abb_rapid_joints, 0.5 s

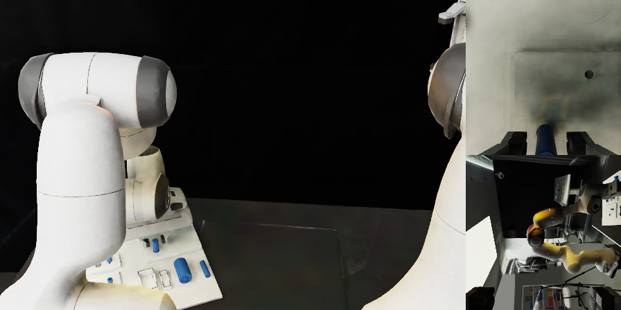R joints 7 6 -44 -95 67 32 17, 401 -310 615, -40 91 -10, 4 -10 -99, 78. L joints -2 23 3 -141 -6 164 30, 474 267 51, 0 0 -100, 37 -93 0, 32. Camera -387 31 880, 84 3 -54, 4 -100 0
T_ROB_R: MoveAbsJ [7.2,5.6,-44.0,-95.1,67.2,32.4,17.4], vmax, fine, tool0;
T_ROB_R: g_MoveTo 78.0;
T_ROB_L: MoveAbsJ [-1.7,23.4,3.2,-140.6,-5.7,164.0,29.6], vmax, fine, tool0;
T_ROB_L: g_MoveTo 31.8;

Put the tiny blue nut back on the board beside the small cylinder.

T_ROB_L: MoveAbsJ [-1.2,9.4,6.1,-148.1,-3.5,157.5,30.9], vmax, fine, tool0;
